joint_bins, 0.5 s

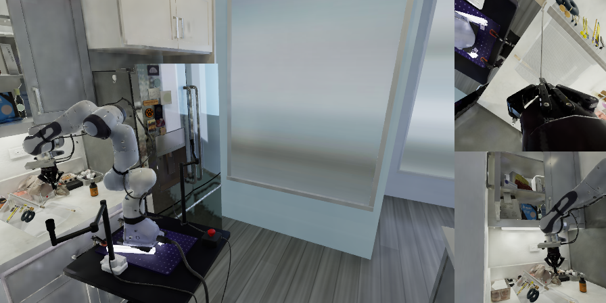R joints -55 -13 63 -128 12 115 57, 471 84 189, -10 0 -99, 84 53 -9, 3. Camera -919 965 826, 35 -89 -31, -93 -37 0

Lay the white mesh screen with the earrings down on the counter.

115 138 127 111 119 151 116 1
